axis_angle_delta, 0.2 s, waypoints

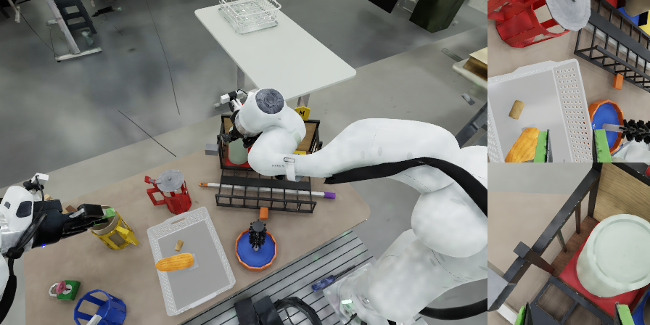R 611 -215 226, 52 5 -85, 10 -100 0, 53. L 443 224 315, 23 -69 -68, -19 -72 67, 30. Camera 21 49 943, 53 -27 -80, -45 -89 0

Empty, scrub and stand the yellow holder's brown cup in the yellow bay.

right position: -2.1 2.5 0.7; rotation: 0.13 -0.21 0.97 4.6; gripper: 4.0
left position: 2.4 1.5 -1.2; rotation: 0.72 0.00 -0.69 9.6; gripper: 3.0
